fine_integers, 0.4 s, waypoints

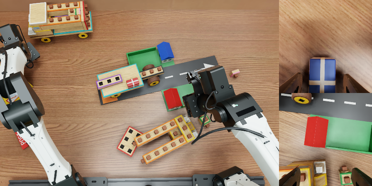R 268 -147 170, 39 16 -91, 35 -94 -1, 61. L 514 502 18, 38 32 -87, 64 -77 0, 50. Camera 31 40 899, 34 -1 -94, -2 -100 0
26820,-14672,16994,-29365,-5342,-6509,6111,51430,50172,1789,-27061,-9874,-7141,4971

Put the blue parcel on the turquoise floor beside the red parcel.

26818,-14667,17008,-29366,-5333,-6507,6160,51535,50281,1895,-27030,-9884,-7220,1014
